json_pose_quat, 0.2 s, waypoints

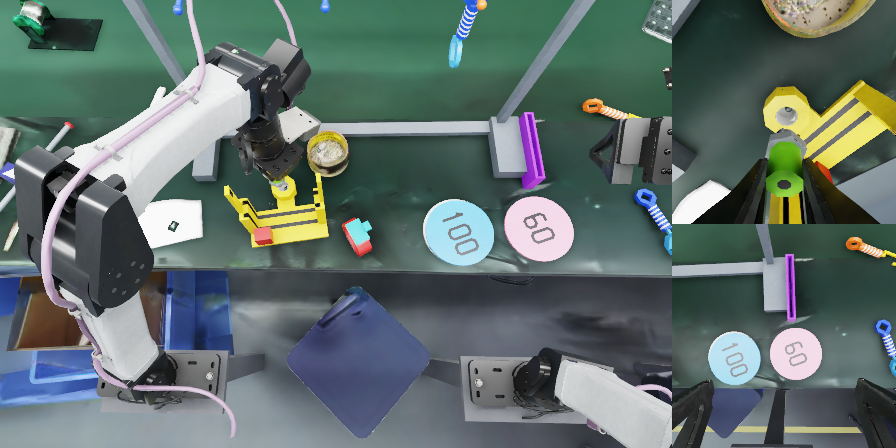R 281 -351 294, 45 3 -89, 0 -100 -3, 90. L 347 126 98, -2 2 -100, -63 -78 0, 21. Camera 55 3 715, 30 2 -95, 2 -100 -2
{"right": {"position": [0.281, -0.351, 0.294], "rotation": [0.014, -0.973, 0.003, -0.232], "gripper": 0.090}, "left": {"position": [0.347, 0.126, 0.098], "rotation": [0.004, -0.943, 0.332, 0.012], "gripper": 0.021}}

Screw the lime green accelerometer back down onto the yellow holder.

{"left": {"position": [0.350, 0.123, 0.094], "rotation": [0.002, -0.946, 0.323, 0.000], "gripper": 0.000}}
